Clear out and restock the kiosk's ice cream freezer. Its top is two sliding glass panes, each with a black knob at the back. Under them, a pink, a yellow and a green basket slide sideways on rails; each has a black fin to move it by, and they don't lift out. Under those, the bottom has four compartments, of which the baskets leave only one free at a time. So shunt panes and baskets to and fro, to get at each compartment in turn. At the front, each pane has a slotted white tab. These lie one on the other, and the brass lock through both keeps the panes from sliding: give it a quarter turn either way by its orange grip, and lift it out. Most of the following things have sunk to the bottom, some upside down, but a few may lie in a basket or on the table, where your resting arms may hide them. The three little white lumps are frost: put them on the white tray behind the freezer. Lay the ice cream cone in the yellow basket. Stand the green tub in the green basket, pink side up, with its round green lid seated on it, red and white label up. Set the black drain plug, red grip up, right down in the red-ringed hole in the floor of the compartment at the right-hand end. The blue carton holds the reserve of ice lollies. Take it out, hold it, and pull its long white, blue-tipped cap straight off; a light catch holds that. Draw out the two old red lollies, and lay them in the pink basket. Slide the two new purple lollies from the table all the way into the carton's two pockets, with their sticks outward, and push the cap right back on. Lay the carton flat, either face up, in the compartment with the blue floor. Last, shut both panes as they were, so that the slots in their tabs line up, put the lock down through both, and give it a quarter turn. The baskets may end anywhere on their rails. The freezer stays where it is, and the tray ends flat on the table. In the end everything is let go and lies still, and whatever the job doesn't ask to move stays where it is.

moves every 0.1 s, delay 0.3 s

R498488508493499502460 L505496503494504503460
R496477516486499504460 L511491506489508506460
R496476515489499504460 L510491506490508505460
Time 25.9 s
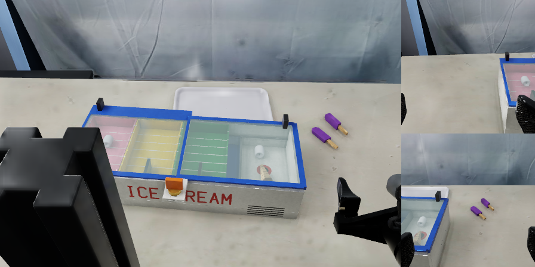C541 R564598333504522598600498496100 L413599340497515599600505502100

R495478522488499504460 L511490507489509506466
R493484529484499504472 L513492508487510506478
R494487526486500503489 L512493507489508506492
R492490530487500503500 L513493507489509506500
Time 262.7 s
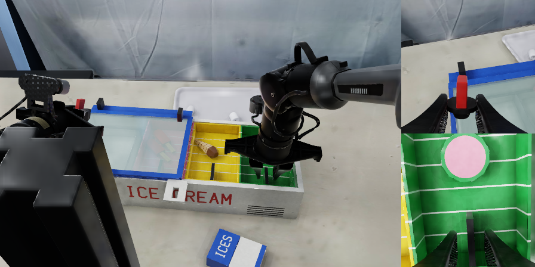C541 R531624363503599515599500485023 L439612394520541589597506475025

R465498505
R458498505
R461498505
R460498505501500503500
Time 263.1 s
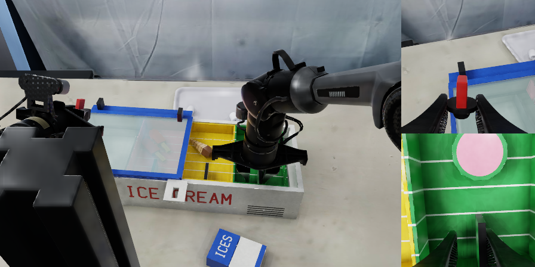C541 R525627364505599515599497487023 L439612394520541589597506475025

R461498505
R461498505
R470498504502500503500
R474498504
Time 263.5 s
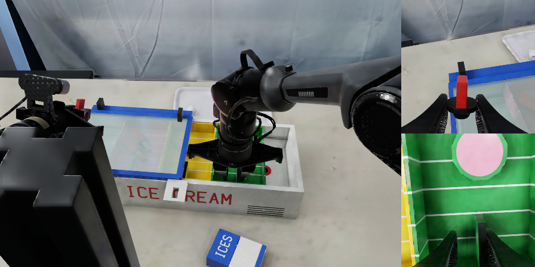C541 R515627365505599514599497487023 L439612394520541589597506475025

R477498504
R476498504
R478498504
R480498504
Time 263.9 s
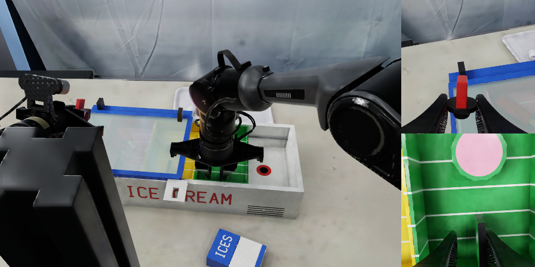C541 R507627366505599515599497486023 L439612394520541589597506475025

R482498503
R483498503
R483498503
R483498503
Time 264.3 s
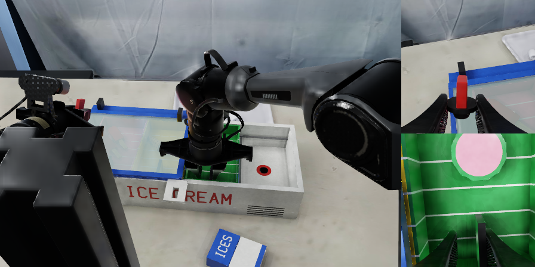C541 R503627366505599515599497486023 L439612394520541589597506475025

R486498503
R488498503
R490498503
R491498503
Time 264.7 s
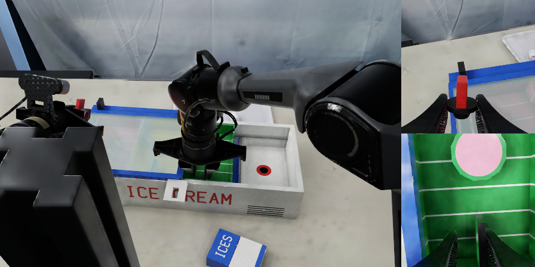C541 R500627366505599515599497486023 L439612394520541589597506475025

R491498503
R491498503
R492498502
R494499502
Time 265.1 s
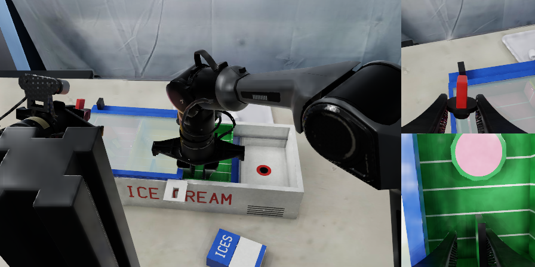C541 R500627367505599514599497486023 L439612394520541589597506475025

R496499502
R497499502
R498499502
R498499502
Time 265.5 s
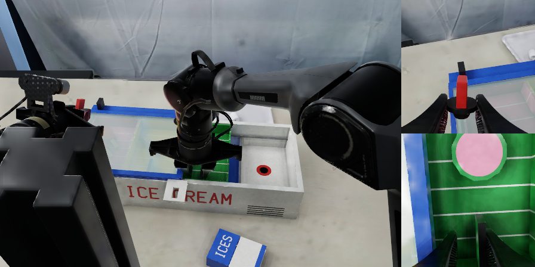C541 R498627367505599515599498487023 L439612394520541589597506475025

R498499502
R498499502
R502485501
R505470501
R507465501
R510463499500504504500 L515499495503502502490
R515466498499508507500 L529499490505504503490
R521475496497509506500 L534499488505505504490
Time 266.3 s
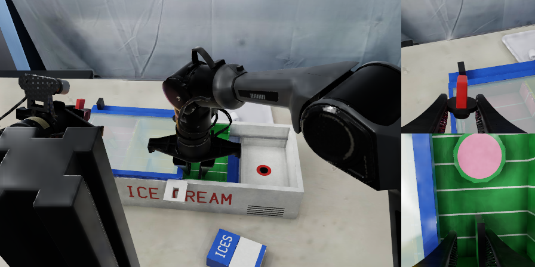C541 R498625367504599516599499487023 L439612394520541589597506475025

R525480495496510506500 L535501485505505504490
R526483494495511506500 L536502484505505504490
R524486493495511506500 L533502485505505504490
R523486493495511506500 L533501485505505504490
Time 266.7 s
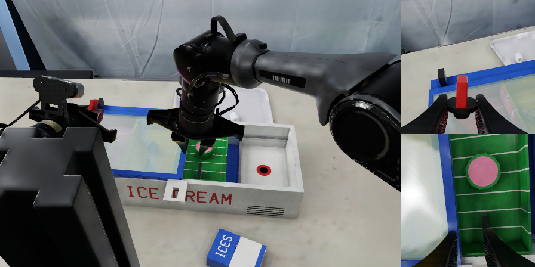C541 R496613369494598520598510483023 L446611392523537590596509472025

R523486493495511507500 L535501484506505505490
R523488493495511506500 L533501485505505504490
R522487493495511507500 L534501485506504505490
R522486493495511508500 L537499485506505504490
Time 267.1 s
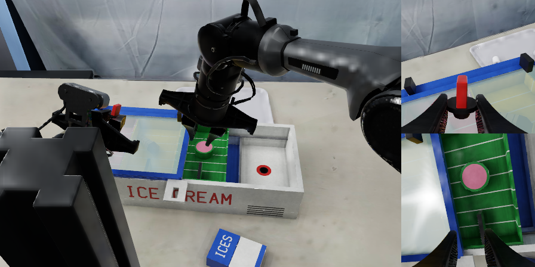C541 R500606370484596522593522472023 L460610387528532590593515466025

R521488492495510507500 L534497488506504504490
R521487492495511507500 L535496488506505504490
R521487492494511508500 L537496487507505504490
R520488492494510507500 L535497487506504503490
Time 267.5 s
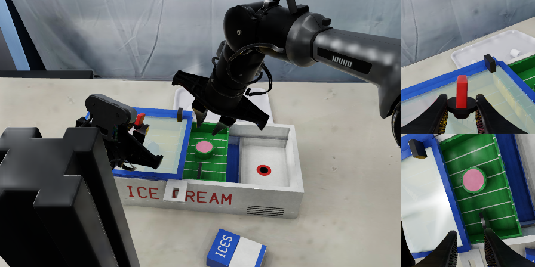C541 R504599371475594524587532462023 L472611382533529590589521460025

R517495491495507504500 L536497487507505503490
R513502490495503500500 L535497487507505503490
R511507490494501498500 L533497488506504503490
R511508490494501498500 L522497491504503503490
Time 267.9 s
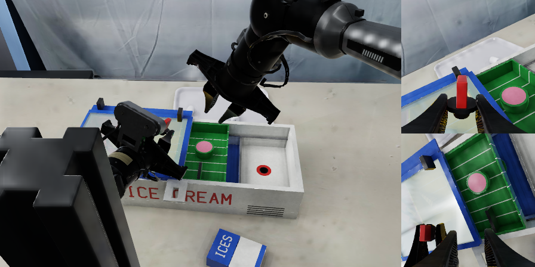C541 R507593371468591527578542453023 L484611378538525589586527456025

R511507491495501498500 L518497493504502502490
R512508491495501497500 L516498494504502502490
R510506491495500497500 L515498494503502502490
R507504493496500498500 L514498494503502502490
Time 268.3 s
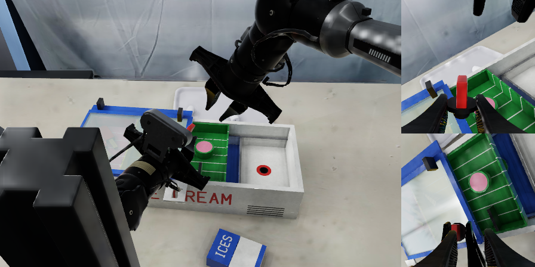C541 R507592371467590527576543451023 L494610374542521588582532453025

R504502496 L512498495503501501490
R502501498 L510498496
L509498496502501501490
L508498496
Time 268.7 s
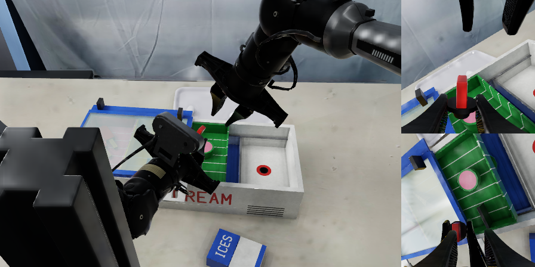C541 R510593369468592524576539449023 L499610373544519588580535452025

L509498496502501501490
L507499496
L504499497
L501499498
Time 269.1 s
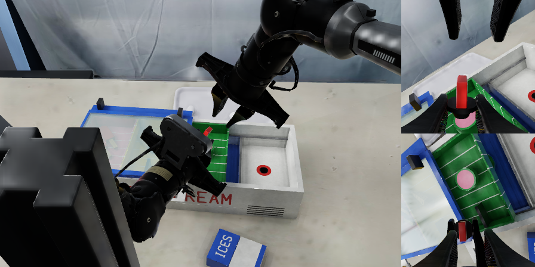C541 R510594369469592523577539449023 L502610372545518588580537452025

L500498499
L500498499
hold
hold
hold
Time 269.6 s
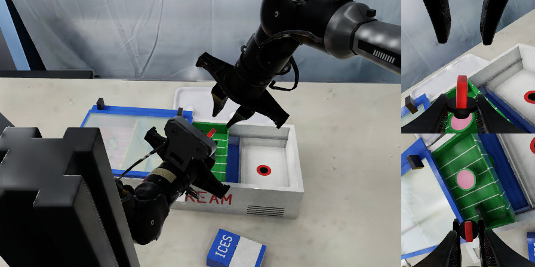C541 R510594369469592523577539449023 L503610371545518587579537452025

hold
R495507500500499500500
R492513500499498501500
R490516500
R488516501
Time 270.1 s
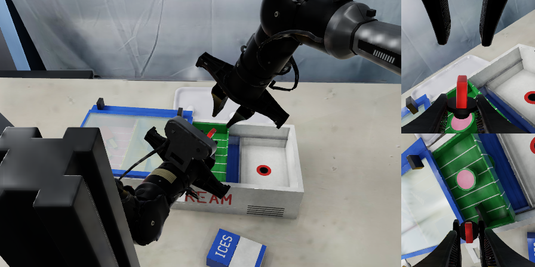C541 R510594369469592523577539449023 L503610371545517588579538452025

R488515502499498501500
R489513502
R490512501
R490511501
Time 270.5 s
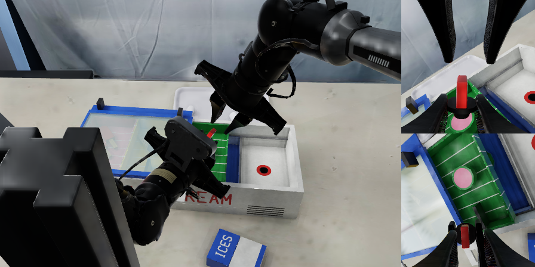C541 R509597369468592522577539449023 L503610371545517588579538452025

R490511501499499501500
R490510501
R492508501
R494506501
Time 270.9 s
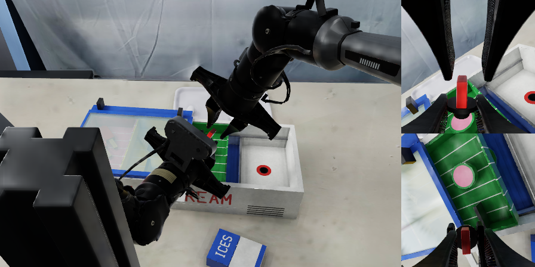C541 R507600369468592521577539450023 L503610371545517588579538452025

R495504501
R495504501
R495504500
R495504500
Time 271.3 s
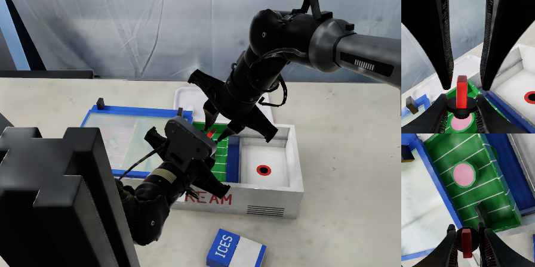C541 R506601369467592520577539449023 L503610371545517588579538452025

R496503500
R497502501
hold
hold
hold
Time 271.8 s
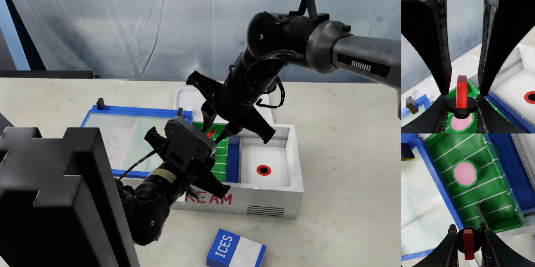C541 R505602369467592520577539450023 L503610371545517588579538452025

hold
R499499500500500500491
R497500500501500500491
R498500500500500500482
R499500500500500500486
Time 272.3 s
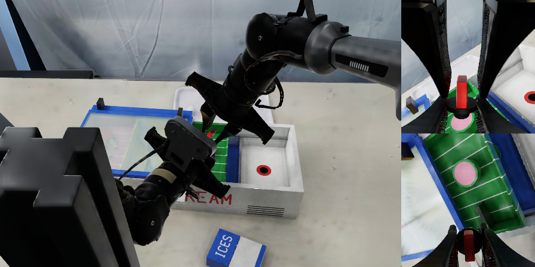C541 R505603369467592520577539450021 L503610371545517588579538452025

R500500500500500500494
R500500500500500500494
R500500500500500500494
hold
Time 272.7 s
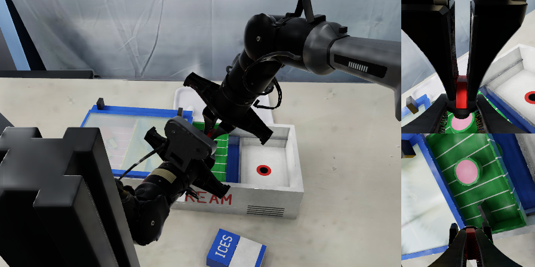C541 R505603369467592520578539451007 L503610371545517588579538452025

hold
L501500500500500500522
L500500500500500500522
L500500500500500500514
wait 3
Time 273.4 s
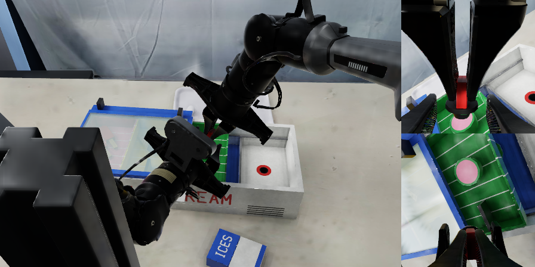C541 R504603369466592520578539451007 L503610371545517588579538452045

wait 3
R507493504 L493498487
R514487508500500499494 L486496474
R516485508 L483496471
R521495509500495494494 L472496482501501502500
R525506509499491490494 L462497493501502503500
R523509508499490489494 L463498499501502503500
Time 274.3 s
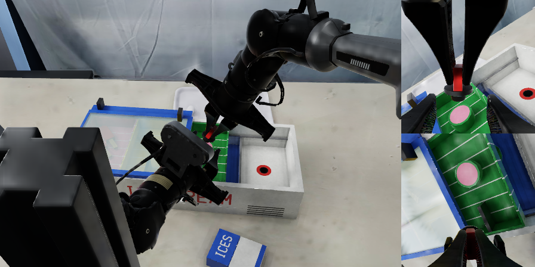C541 R506601370467592520578539451007 L501609366546518587579537451045

R526513509499490487494 L463498502501503502500
R528513510499489486494 L462498503502503502500
R526512509500490487494 L465499502502503502500
R527512509500490487494 L464499502502504502500
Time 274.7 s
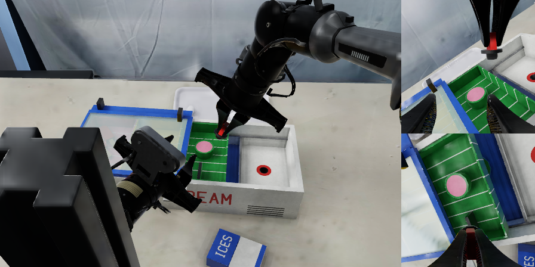C541 R511602372471594516583533455007 L491609363545519587578540451045

R528513509500489486494 L462498503501504503500
R526512509499490487494 L465498502501504502500
R528512509499489487494 L465500501501504503500
R529513510499489486494 L463503500500505504500
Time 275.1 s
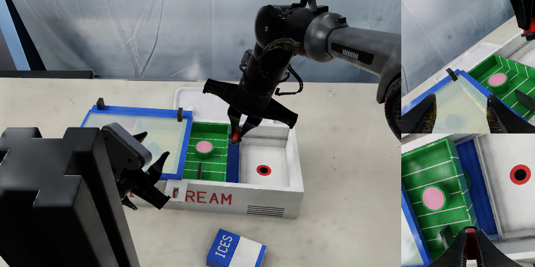C541 R518607374483598512592521466008 L478608365547518586575543450045

R527511509499490487494 L466503500499504503500
R527518509498490487494 L480504497499504502500
R526522509498491487494 L493505496498503502500
R524522508498492489494 L498505496
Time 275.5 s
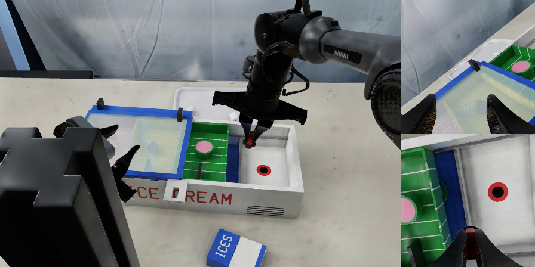C541 R525612377494599509597508477008 L465606368549517586573546450045

R518521506498495492494 L498504497
R512519504498497495494 L498505497
R509518503498499497494 L498505497
R508516502498499497494 L498505497
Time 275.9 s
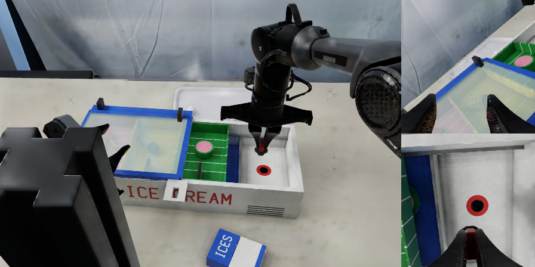C541 R531619379505600506599496486008 L462606368551517584571547448045

R507513502498499498494 L499503498
R507511501
R507510501
R507509501499500498494
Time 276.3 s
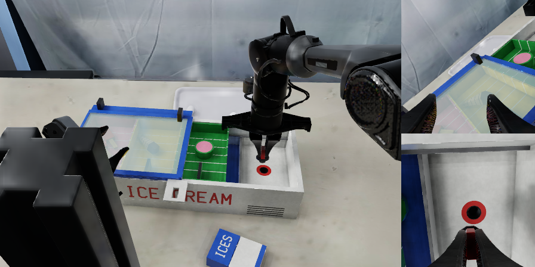C541 R532625379507600504599494487008 L462607367551518584571547447045

R507509501
R507507501
R507504501
R507502501
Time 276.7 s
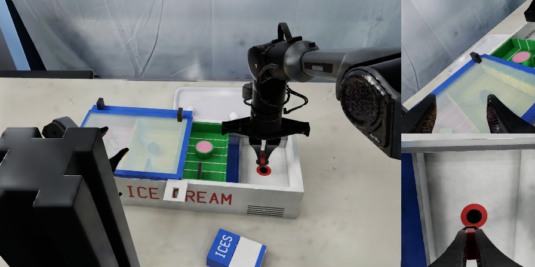C541 R532628379507600502599493488008 L462607367551519584571547447045

R507501501
R507501501
R507501501
R506501501
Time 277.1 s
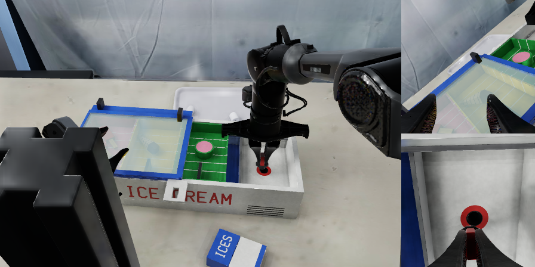C541 R532629379507600502599493488008 L462607367551519584571547447045

R504501500
hold
hold
hold
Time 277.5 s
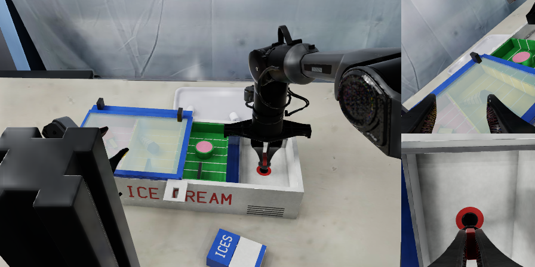C541 R533629380508600502599492488008 L462607367551519584571547447045

hold
R500505503
R501510505
R501513505
R500513505
R500509504
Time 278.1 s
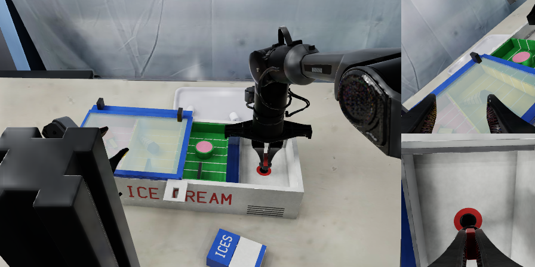C541 R534630380509600502599492488008 L462607367551519584571547447045

R499506504
R499503505
R499502505
R499501505
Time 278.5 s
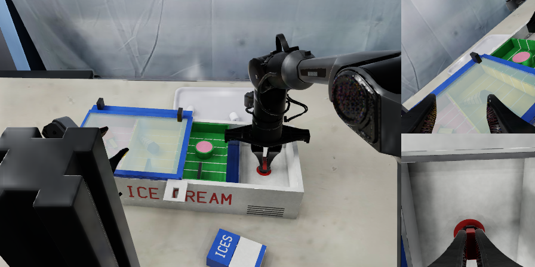C541 R534634381509600502599492488008 L462607367551519584571547447045

R499500504
R500501502505499501494
R499502501512499502494
R499503500517499503494
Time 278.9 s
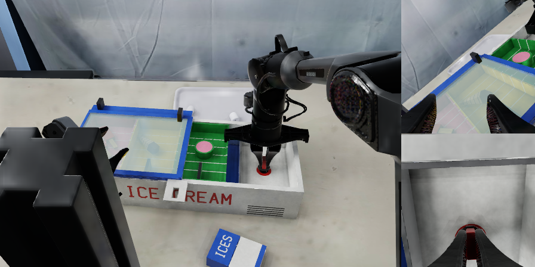C541 R534635382509600502599492488008 L462607367551519584571547447045

R499503499520500503494
R499504498520500503494
R499505497519500503494
R500504498513500502494
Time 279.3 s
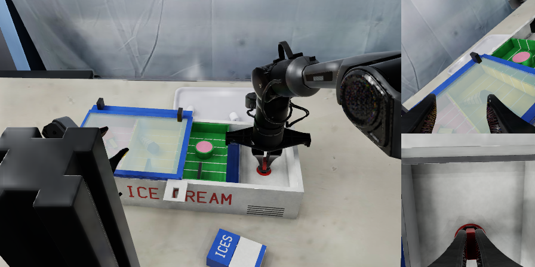C541 R534635381507599514599495488008 L462607367551519584571547447045

R500504499507500501494
R500503500
R500503500
R500503500
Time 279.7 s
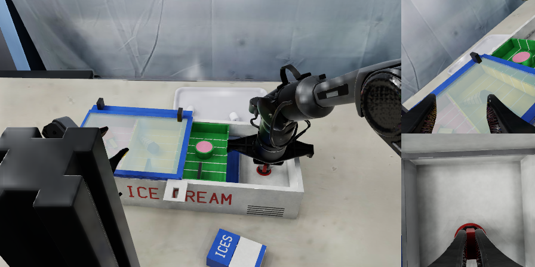C541 R534636380504594533599500487008 L462607367551519584571547447045

R500503500
R500503500
R500503500
R500503500
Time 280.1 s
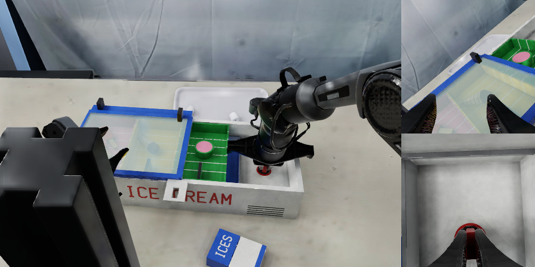C541 R534636380504594534599500487008 L462607367551519584571547447045

R500503500499500500516
R500503500499500500516
R500503500500500500512
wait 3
R499480496
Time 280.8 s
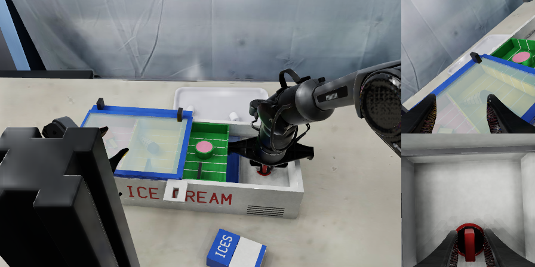C541 R534637380505594533599500488022 L462607367551519584571547447045

R499460492
R494446488499501500500
R488441486
R475455484496500501500
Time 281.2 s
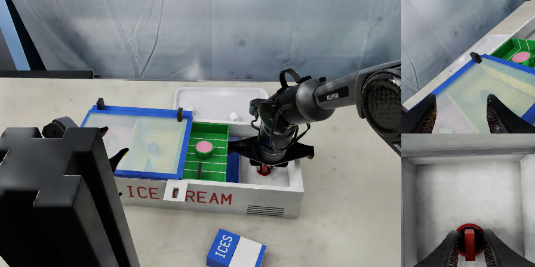C541 R534635380505594534599499488022 L462607367551519584571547447045

R464469483494499501500
R463481484494499501500
R461489484493500502500
R458495483492501502500
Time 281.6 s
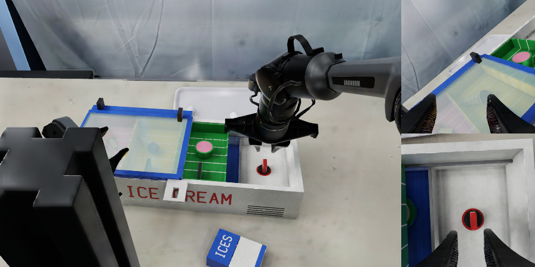C541 R531619377506594532599499487022 L462607367551519584571547447045

R461498484493501501500
R460502484493501501500
R459505484493501501500
R461506484493501501500
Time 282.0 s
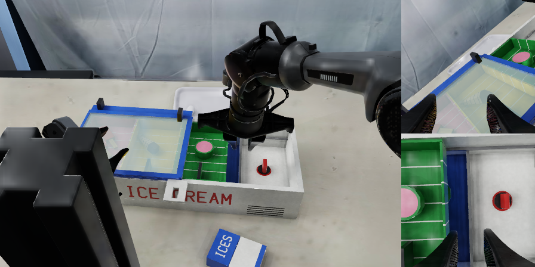C541 R518615373504596526599499488022 L462607367551519584571547447045

R468510486494501501500
R476513489495501501500
R481514491496500501500
R486510493497500501500
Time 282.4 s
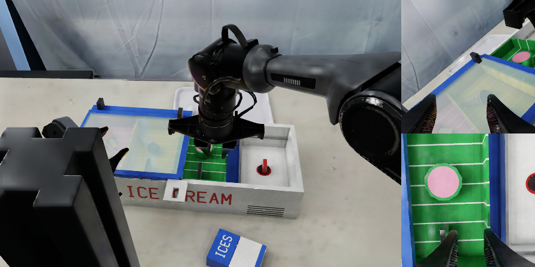C541 R506617370504598521599499488022 L462607367551519584571547447045

R490509495
R492507497
R493508498
R494509497
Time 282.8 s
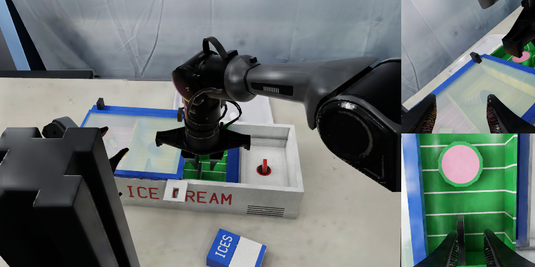C541 R502622367505599517599497488022 L462607367551519584571547447045

R495510496
R496510496
R496509496
R496506496
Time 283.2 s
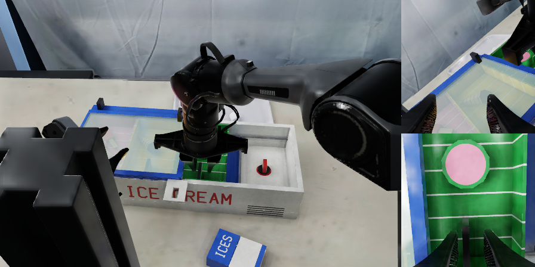C541 R501624368504598517599498488022 L462607367551519584571547447045

R496503496
R497501497
R497501497
R498501497
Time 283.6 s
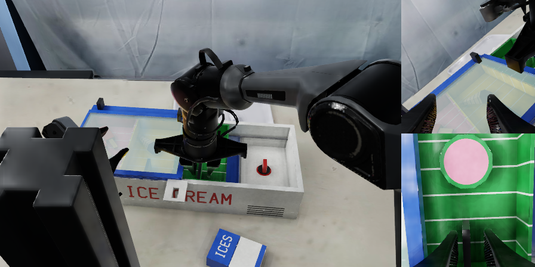C541 R500627368504599517599499488022 L462607367551519584571547447045

R498501497
R499500498
hold
hold
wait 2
